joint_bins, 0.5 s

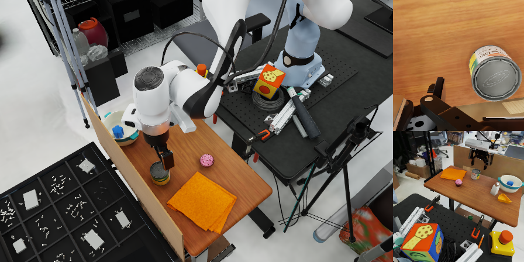R joints 0 35 5 -101 -7 136 15, 667 56 97, 1 0 -100, 10 99 0, 89. Camera 871 544 939, -34 -48 -81, -81 58 0

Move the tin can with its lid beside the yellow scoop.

130 134 129 133 127 130 128 255
